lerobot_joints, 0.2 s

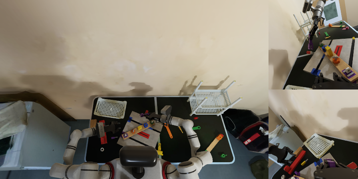R joints 20 97 -92 -85 -89 -63 149, 407 -73 200, 37 80 -47, 68 -58 -44, 14. L joints -2 -86 99 88 71 62 -71, 328 143 165, 34 -80 -49, -91 -14 -40, 32. Camera -12 21 1329, 50 0 -87, 0 -100 0
{"right_j1.pos": 19.6, "right_j2.pos": 97.4, "right_j3.pos": -92.2, "right_j4.pos": -85.1, "right_j5.pos": -89.4, "right_j6.pos": -62.8, "right_j7.pos": 148.6, "right_grip.pos": 22, "left_j1.pos": -2.0, "left_j2.pos": -86.2, "left_j3.pos": 98.9, "left_j4.pos": 87.6, "left_j5.pos": 70.9, "left_j6.pos": 61.7, "left_j7.pos": -71.3, "left_grip.pos": 51}

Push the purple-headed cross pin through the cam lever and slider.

{"right_j1.pos": 20.3, "right_j2.pos": 92.4, "right_j3.pos": -90.4, "right_j4.pos": -84.2, "right_j5.pos": -88.7, "right_j6.pos": -65.9, "right_j7.pos": 146.5, "right_grip.pos": 0, "left_j1.pos": -1.4, "left_j2.pos": -80.4, "left_j3.pos": 99.8, "left_j4.pos": 92.2, "left_j5.pos": 75.5, "left_j6.pos": 62.2, "left_j7.pos": -81.4, "left_grip.pos": 45}
